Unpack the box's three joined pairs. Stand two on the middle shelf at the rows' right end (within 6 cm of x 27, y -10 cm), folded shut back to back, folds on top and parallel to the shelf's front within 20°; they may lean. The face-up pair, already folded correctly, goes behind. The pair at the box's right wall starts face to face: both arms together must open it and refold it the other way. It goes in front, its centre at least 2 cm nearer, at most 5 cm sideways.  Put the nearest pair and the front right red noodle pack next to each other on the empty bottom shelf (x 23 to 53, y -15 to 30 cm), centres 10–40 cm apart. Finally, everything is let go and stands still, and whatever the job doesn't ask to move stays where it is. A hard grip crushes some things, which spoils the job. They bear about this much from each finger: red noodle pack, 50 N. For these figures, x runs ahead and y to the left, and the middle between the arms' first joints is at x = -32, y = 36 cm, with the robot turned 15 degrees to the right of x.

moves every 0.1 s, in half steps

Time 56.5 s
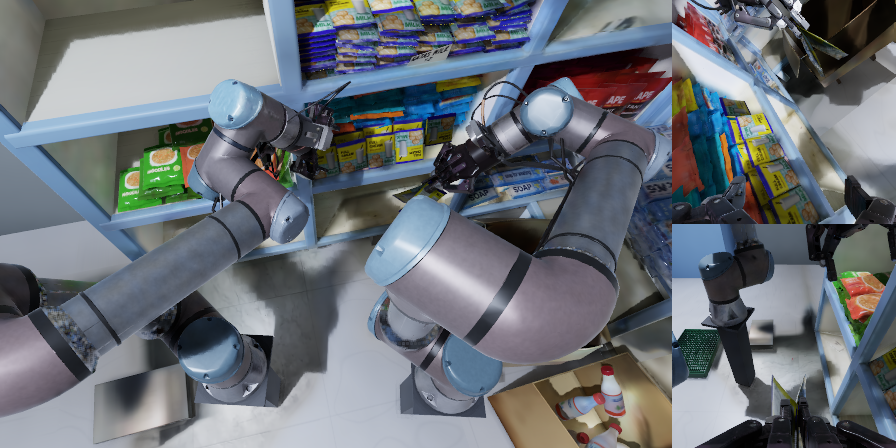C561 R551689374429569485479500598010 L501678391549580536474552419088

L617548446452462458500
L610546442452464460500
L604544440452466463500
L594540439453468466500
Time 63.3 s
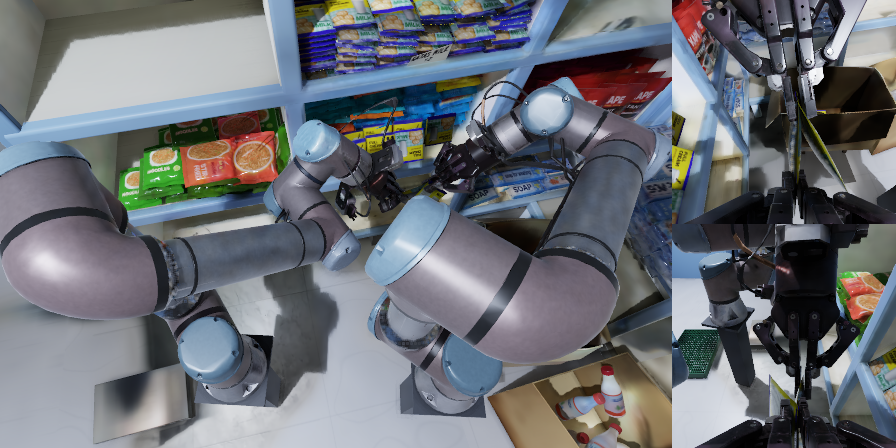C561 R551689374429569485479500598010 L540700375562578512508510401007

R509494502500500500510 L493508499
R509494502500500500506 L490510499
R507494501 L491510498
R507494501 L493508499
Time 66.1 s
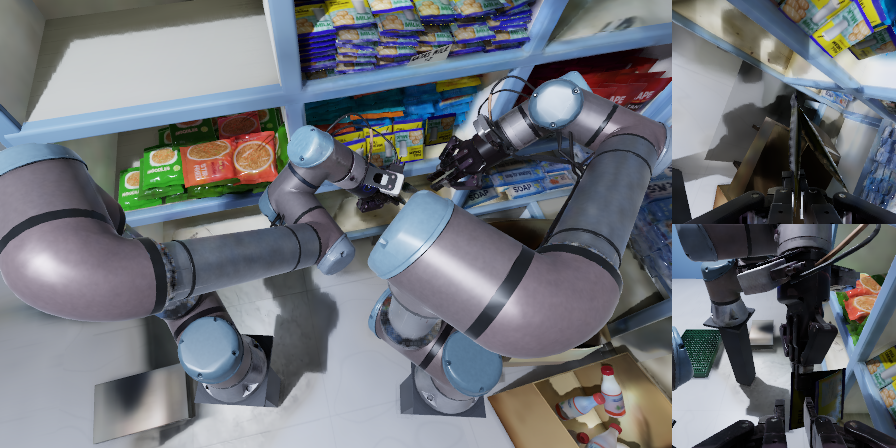C561 R554686374429569485479500598020 L538702375563577513558442557007

L499504499394368478493
L499504499418400484493
L499504499443432489493
L499504499467460495493
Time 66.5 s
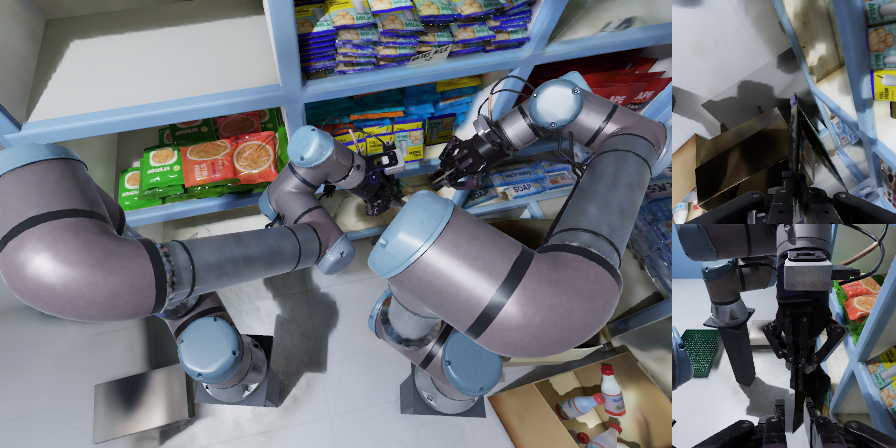C561 R554686374429569485479500598020 L538703375562577513521467592007

L500502500483480498493
L499502501493490499493
hold
hold
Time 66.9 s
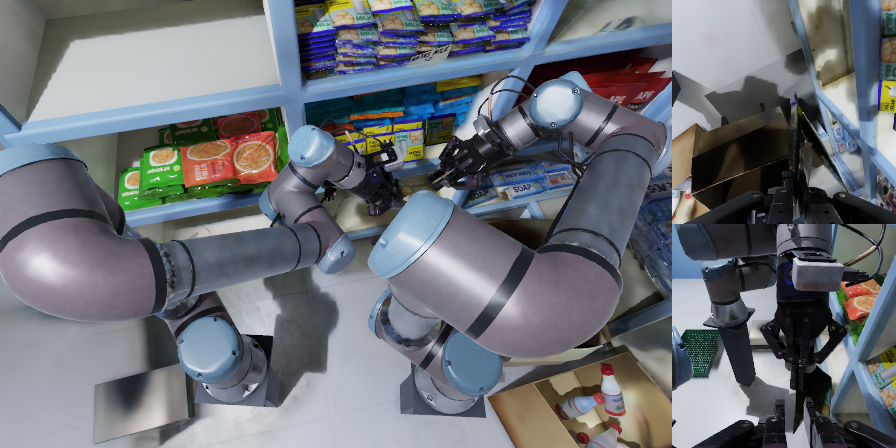C561 R554686374429569485479500598020 L538703375562577513515472595007

hold
hold
hold
hold
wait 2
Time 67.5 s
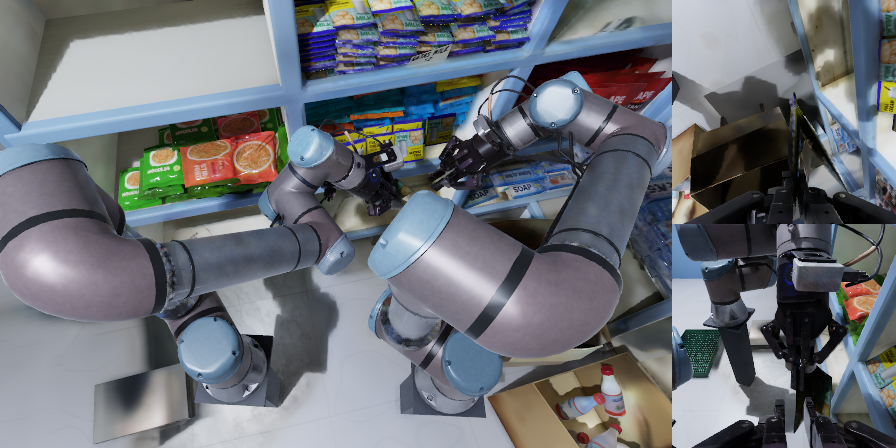C561 R554686374429569485479500598020 L537703375562577514515472595007

hold
R498508506 L504494496
R495514509497498503500 L506488490
R492520515 L509480484
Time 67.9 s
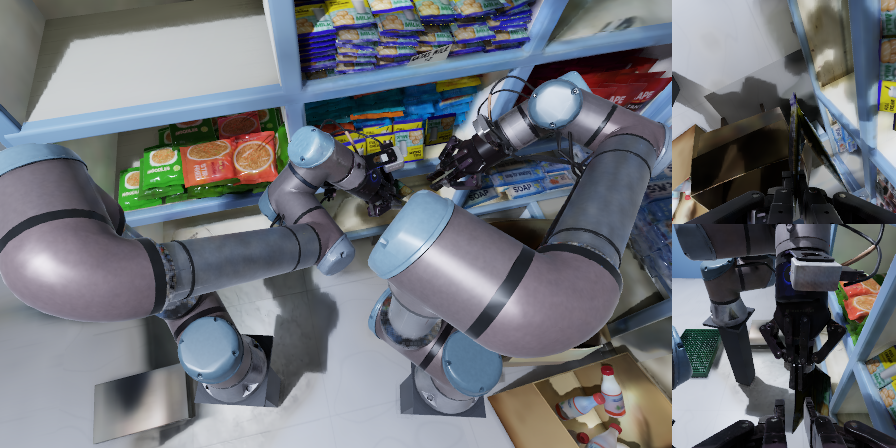C561 R554686375429569485479500598020 L538703375562577513515471595007

R490524518495496506500 L512474481
R488526519495496506500 L513470479
R488526519495496506500 L512470481
R491520516496498504500 L510476485
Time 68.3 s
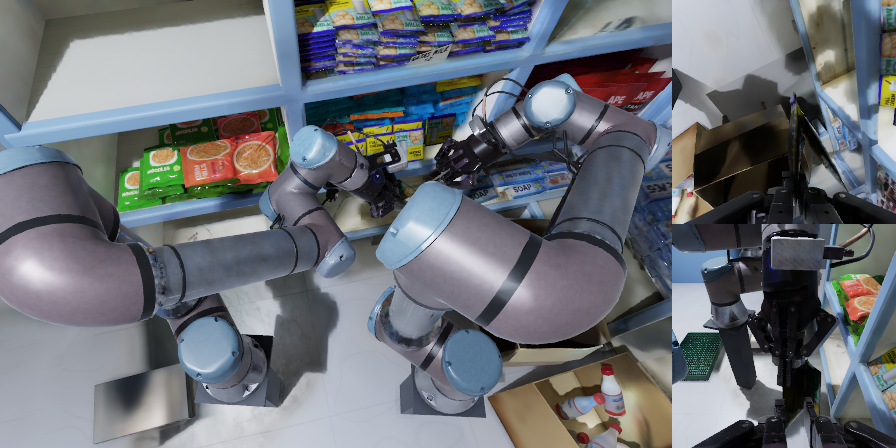C561 R553689377428567482477501597020 L539700372562577513515472595007

R492518515496498504500 L509476487
R492518515 L509478487
R494516513496498504500 L509480487
R494516513 L509480487
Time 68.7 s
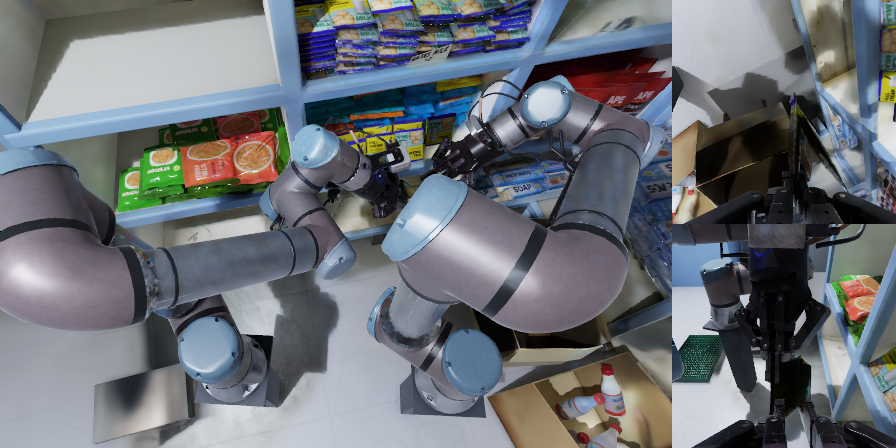C561 R552692378427565481476502597020 L540698371562577513515472595007

R494516513 L509480490
R492516512497498503500 L509480490
R494514510 L508482491
R493512507 L508484494
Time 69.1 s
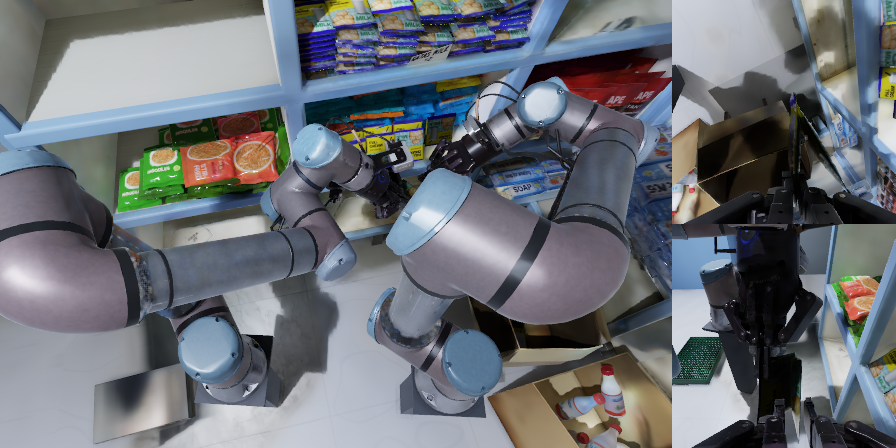C561 R551693380426564479476503597020 L541696369562577513515472595007

R492512506 L510484495
R492510503 L510486498
R492510501 L510486498
R492510501 L508488499
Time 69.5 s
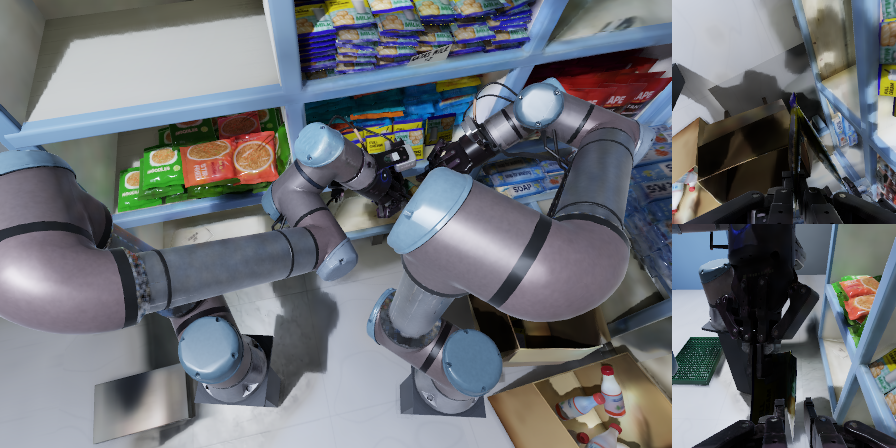C561 R550694380426564479475503597020 L542695369562577513515472595007

R492508501 L508488499
R494508500 L507490501
R494506500 L507490501
R494506500 L507492501
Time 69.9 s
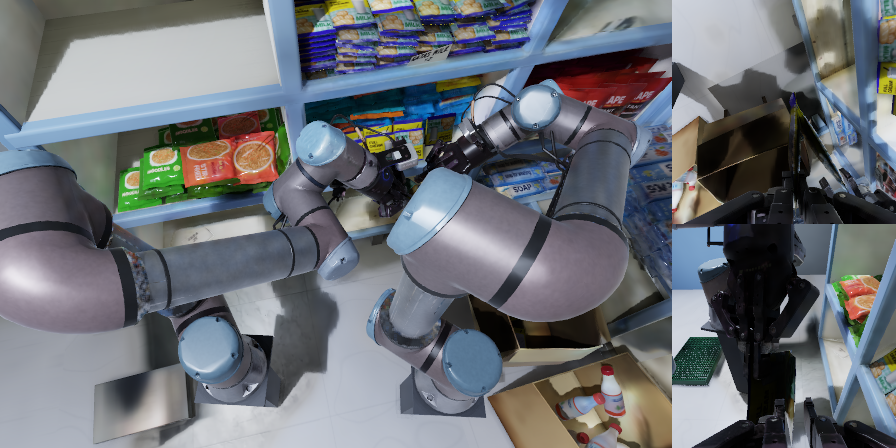C561 R549695380426564479475503597020 L542694369562577513515471595007

R493506499 L507492501
R493506499 L507492501
R494506498 L507492501
R494506498 L507492501
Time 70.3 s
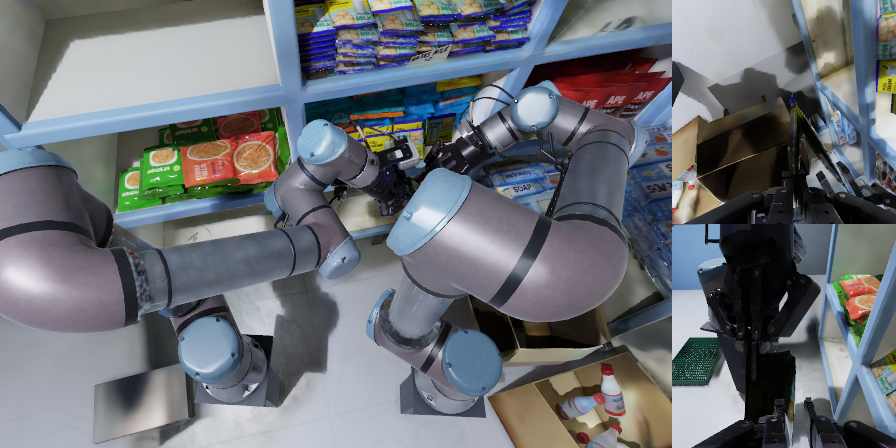C561 R548696380426564479475503597020 L543693369562577513515471595007

R494506498 L509492502
R493506499 L509492502
R493504499 L507494501
R496504499 L504494501
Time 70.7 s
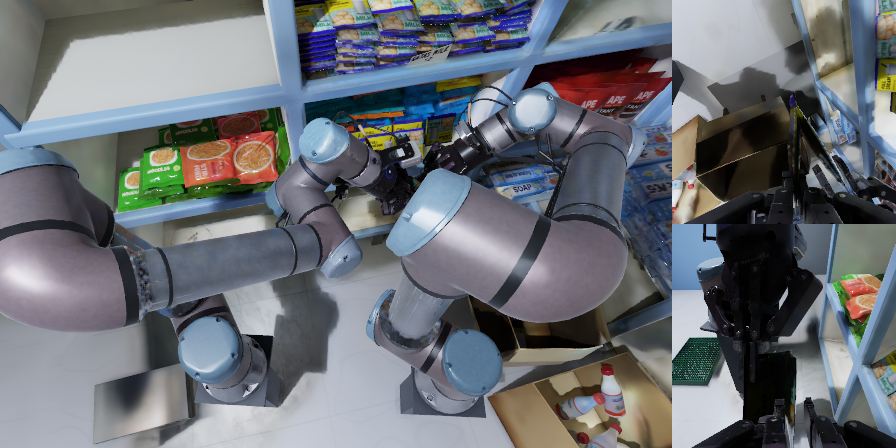C561 R548697380426564479475503597020 L544692369562577513515471595007

R496502499 L504496501
L503496500
hold
hold
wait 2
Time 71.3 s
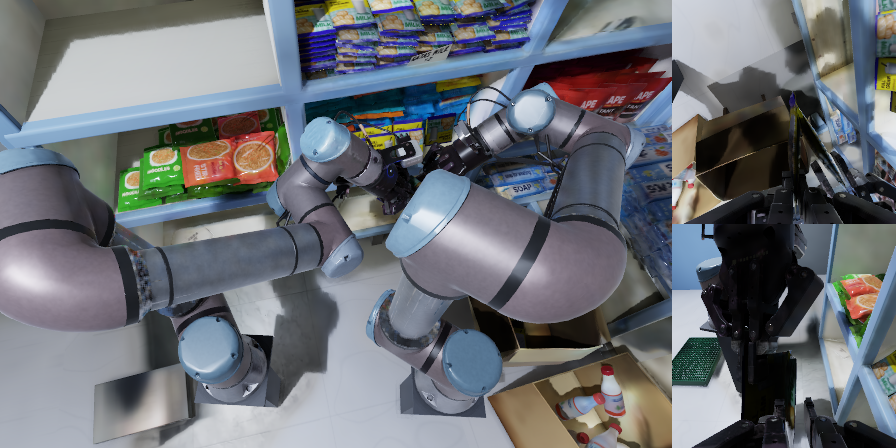C561 R547697380426564479475503597020 L544692369562577513515472595007

hold
hold
R501500501499500501480
R501500501499500501480
R503498505499500501480 L498502496511514502493
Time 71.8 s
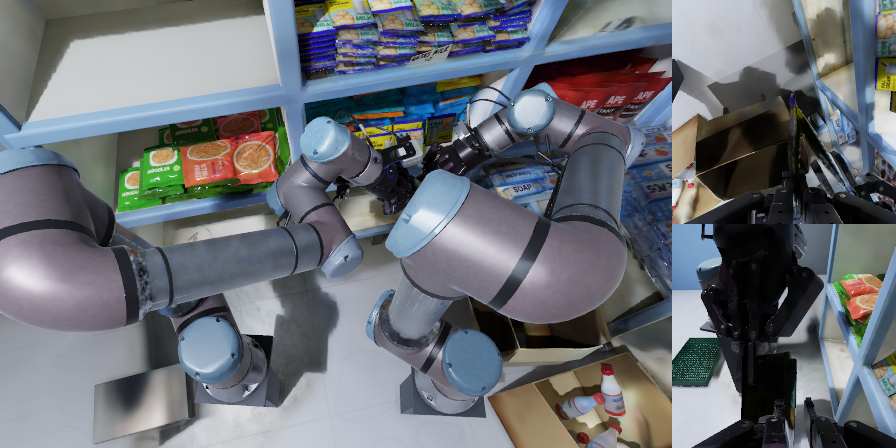C561 R547697380426564479475503597015 L544692369562577513515472595007

R504496511 L496504489520526504493
R505494518500500500490 L495508485532540507493
R507494519 L493510481537546509493
R508492521 L492512479540550509493
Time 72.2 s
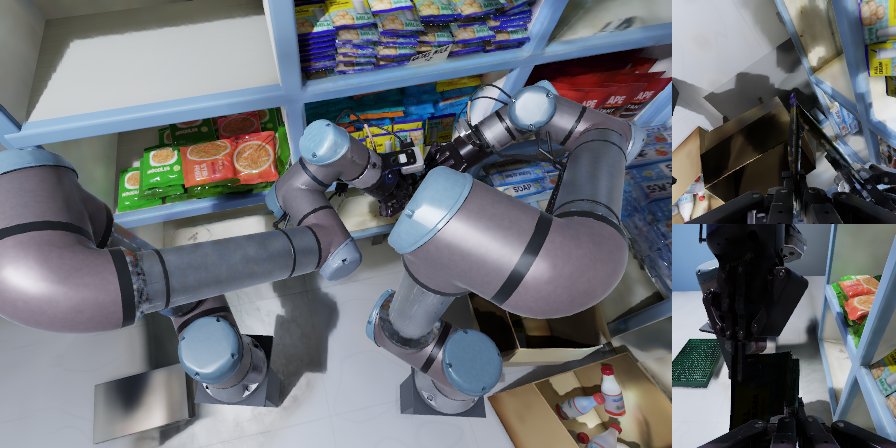C561 R548696381426563479475504597003 L544692368562577513528462588007

R510490522 L492512479543552509493
R511490521 L489514479543554509493
R511488521 L488514481543554509493
R512488519 L486516482545554510493
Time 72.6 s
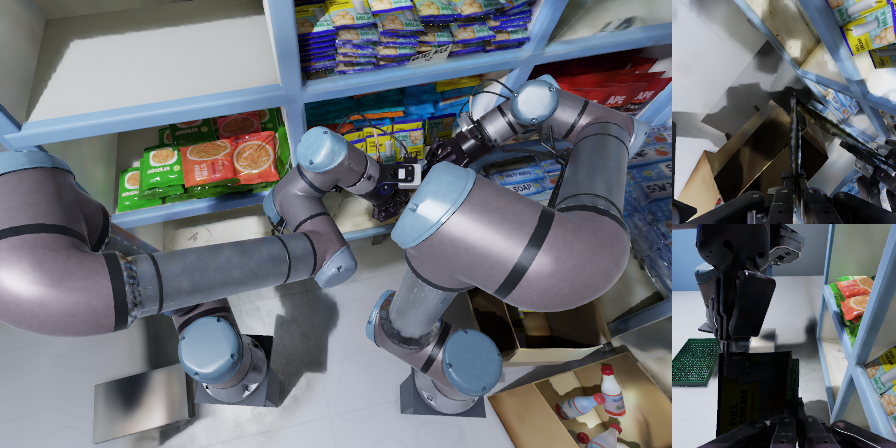C561 R549695383426564479475504597003 L543693366562577513545450574007

R514488518 L485516484545554510493
R515486516 L485516484545554510493
R516486515 L484516485545554510493
R518486513 L484516488543556509493
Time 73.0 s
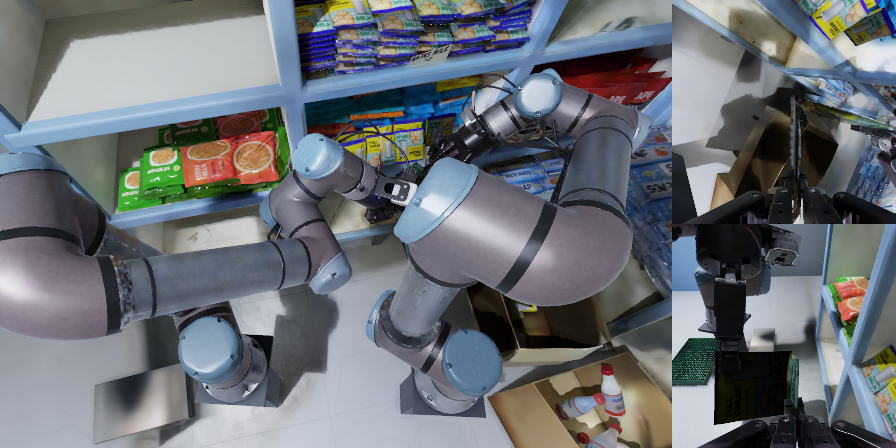C561 R550693386426564479475504597003 L541695364562577514564440548007

R519486512 L484518488543556509493
R520486510 L482518490543556509493
R520484507 L481518491543554509493
R522484506 L480518496543554509493
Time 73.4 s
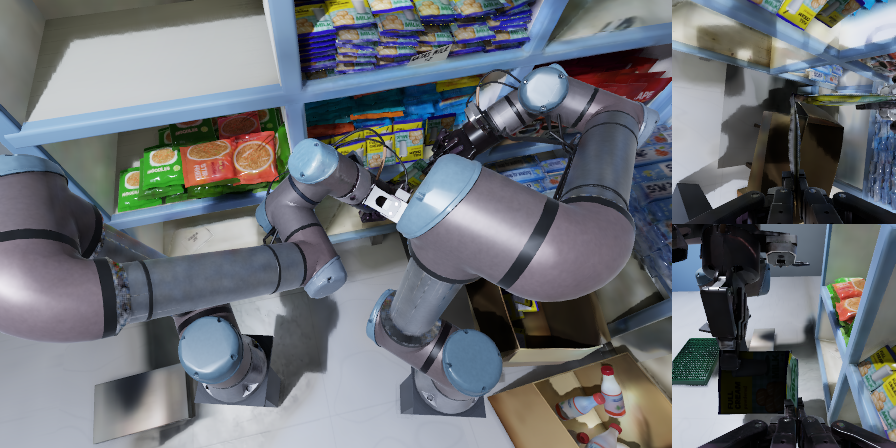C561 R552691387426564479475504597003 L539697362563577513574436521007

R521484503 L479518497545554510493
R521484503 L479518500545554510493
R521486500 L479518500545554510493
R523486499 L479516503545554510493
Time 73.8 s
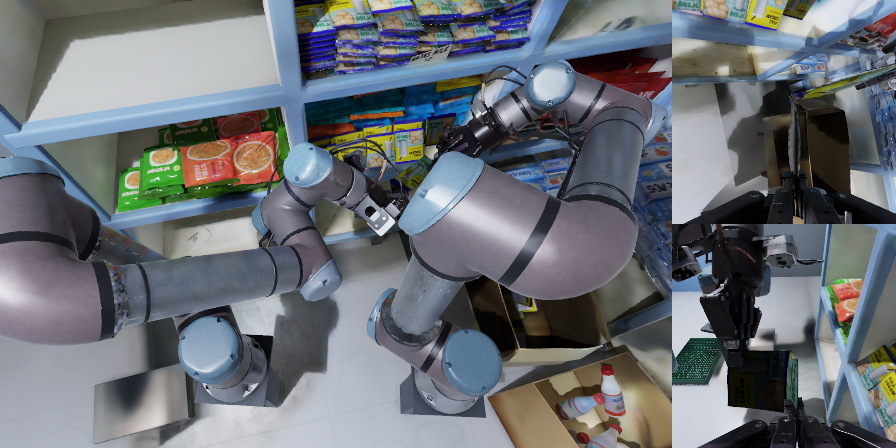C561 R555689387426564479475504597003 L537699362562577513578438492007

R522486496 L479516503543554509493
R521486494 L479516506543554509493
R522486493 L479514508543554509493
R521486492 L481514510543554509493
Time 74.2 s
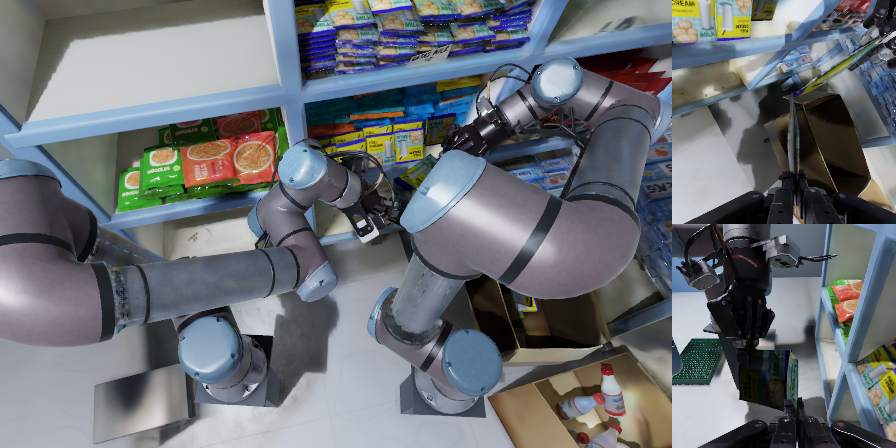C561 R557688387426564479475504597003 L535700362562577513576444467007

R521488489 L481514512543554509493
R520488486 L481514512545554510493
R519488485 L481514515545556510493
R517488483 L483514517545556510493
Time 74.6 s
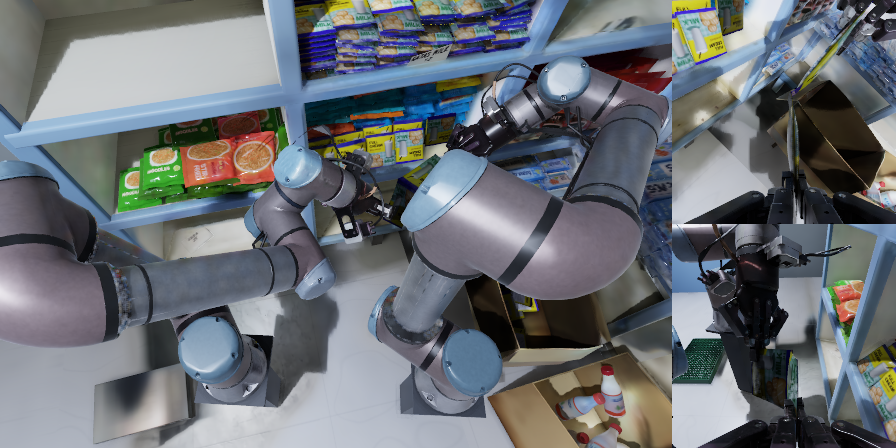C561 R559687386426564479475504597003 L532702364562577513567455441007

R517488483 L484512518543556509493
R517490481 L484510518543554509493
R516490479 L486510519543554509493
R514492478 L487508521543554509493
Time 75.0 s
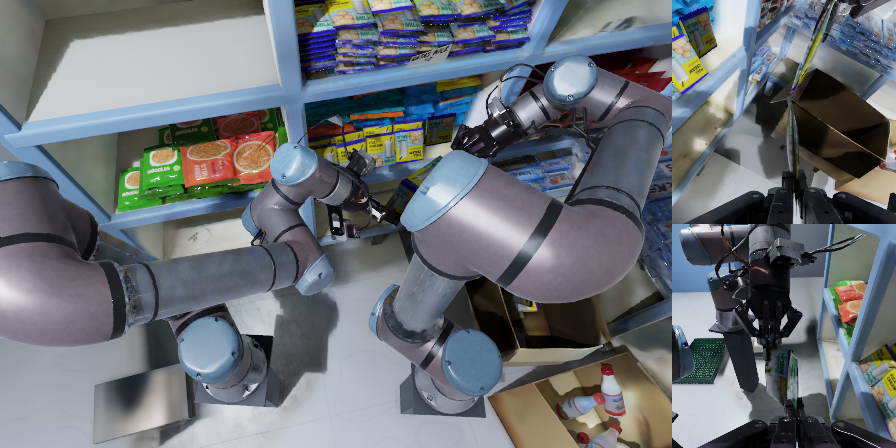C561 R561685383426564479475504597003 L530703366562577513550473418007

R513494477 L487508523543554509493
R511496475 L489506525543554509493
R511496475 L489504525545554510493
R508498475 L492502525545554510493
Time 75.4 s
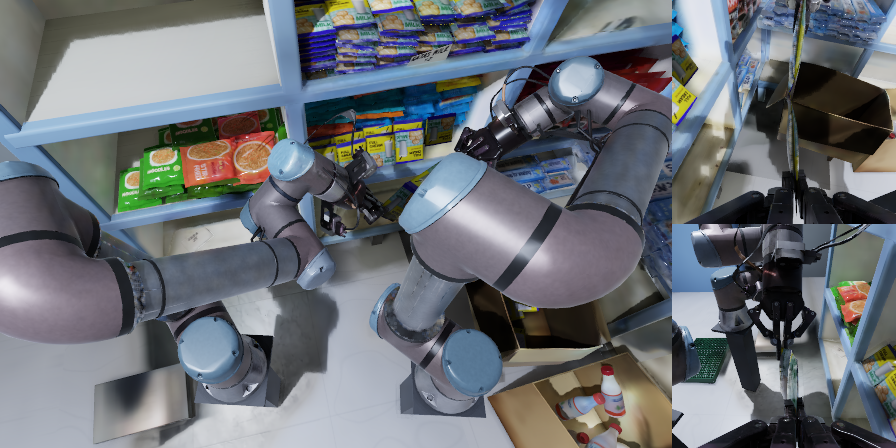C561 R563684381426564479475503597003 L529704369562577513531490405007

R507498474 L493500526545554510493
R505500473 L496500526543554509493
R503502473 L497498527543554509493
R503502473 L499498526543556509493
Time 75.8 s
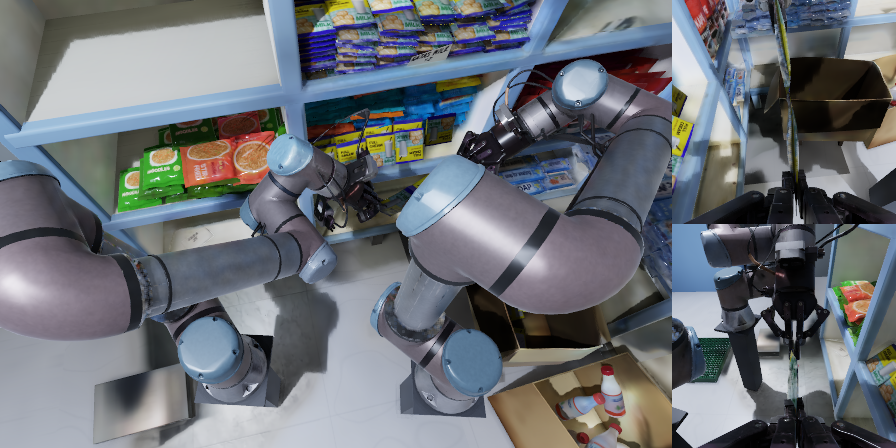C561 R563684378426564479475503597003 L528704372562578513509509401007

R500504473 L502496525543556509493
R498504472 L502494525544556507493
R497506473 L504492525544554507493
R494506473 L506490524544554507493
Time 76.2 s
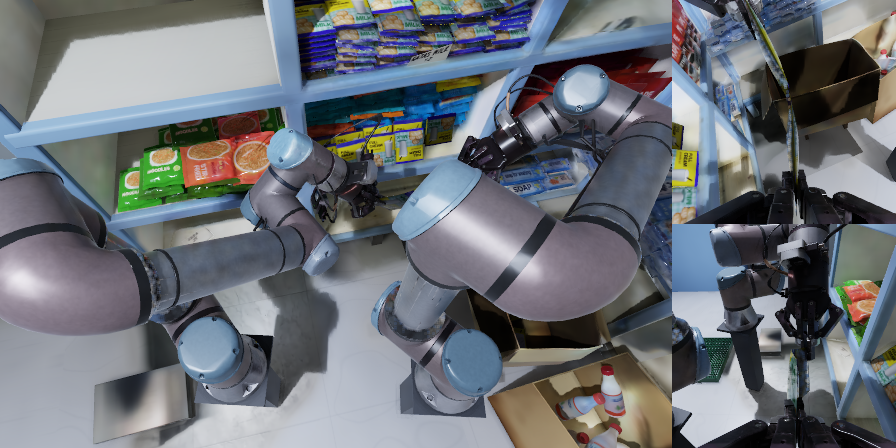C561 R563685375426564479475503597003 L528704375562578513486527405007

R493508475 L509490524544554507493
R491508476 L510488522543554509493
R491510476 L510488522543556509493
R490510478 L511486521543556509493
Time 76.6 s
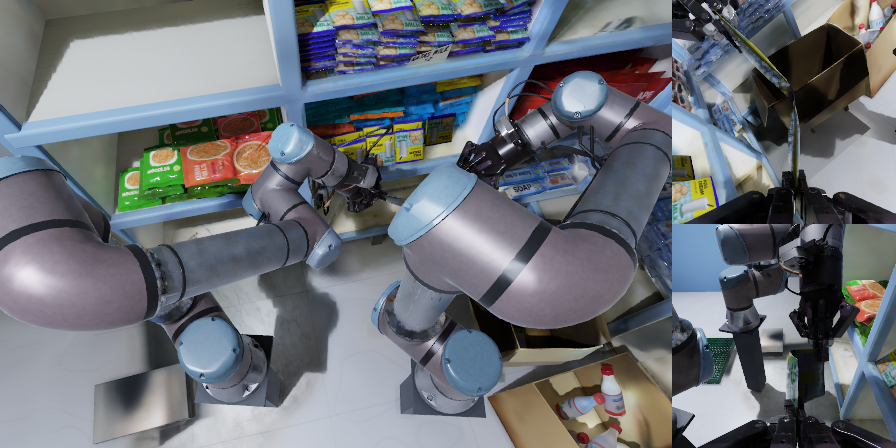C561 R563686372426564479475504597003 L529703377562577513467541415007

R489512479 L512486519543556509493
R488512481 L514486518543556509493
R489514482 L514486518543554509493
R488514484 L515486516543554509493
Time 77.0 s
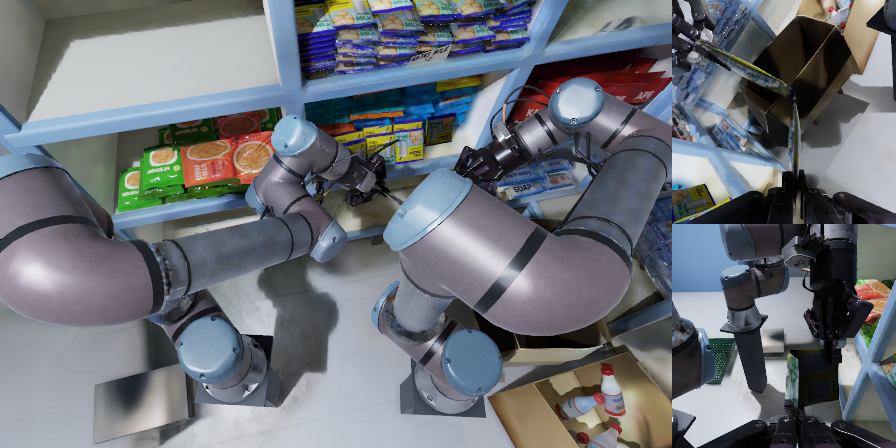C561 R561687369426564479475504597003 L530701380562578513445554437007

R486514485 L516486515543554509493
R485516487 L516486515543554509493
R484516488 L516486512543554509493
R482516490 L518486510543554509493
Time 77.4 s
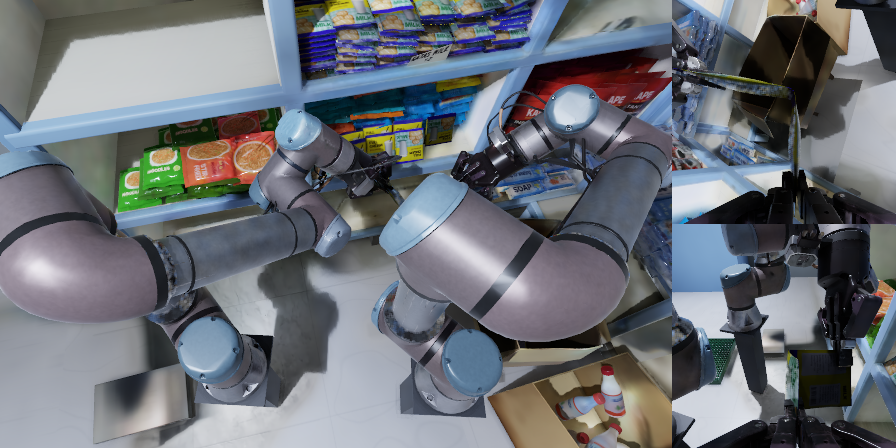C561 R559689368426563479475504597003 L532699382562577513431561461007

R481516491 L517486507545554510493
R481516494 L519486506545556510493
R481516494 L520486504545556510493
R481516497 L520486502545556510493
